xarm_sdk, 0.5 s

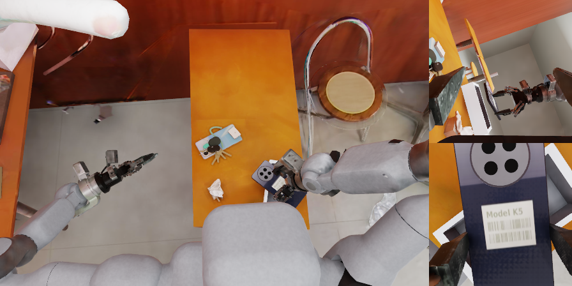R 297 -162 91, 14 16 -98, 74 -68 0, 78. L 398 241 165, 42 -90 15, -35 -1 94, 87. Camera -11 52 1273, 37 0 -93, -3 -100 -1
right.set_servo_cartesian([297.1, -161.5, 91.3, -179.8, -12.0, 47.5])
right.set_gripper_position(752)
left.set_servo_cartesian([398.4, 240.8, 165.2, 81.2, -18.3, 27.6])
left.set_gripper_position(839)

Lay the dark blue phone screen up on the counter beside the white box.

right.set_servo_cartesian([321.5, -120.2, 123.0, -158.1, -23.0, 35.5])
right.set_gripper_position(357)
left.set_servo_cartesian([398.3, 240.9, 165.2, 81.2, -18.3, 27.6])
left.set_gripper_position(850)
